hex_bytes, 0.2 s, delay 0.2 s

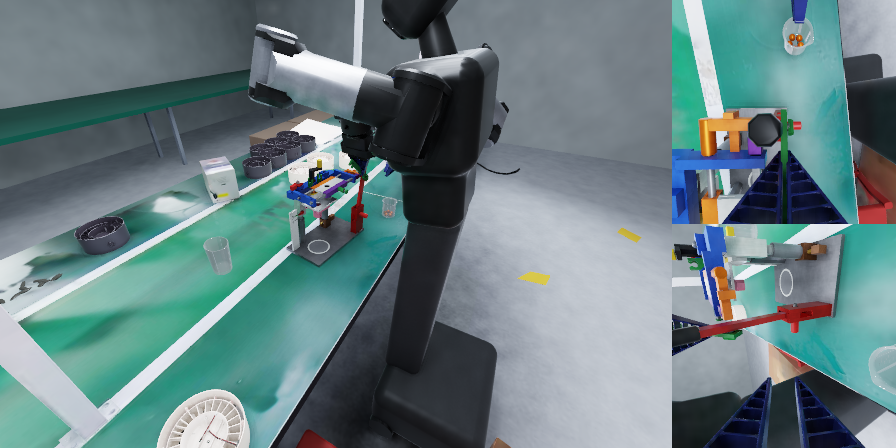R 182 450 999, -54 49 -68, 30 87 40, 24. L 85 406 896, 19 95 23, 80 -2 -60, 6. Camera 644, 0 56 83, 100 0 0

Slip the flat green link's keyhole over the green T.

800800800800800800C5D7BE80181780C9D1805FFF
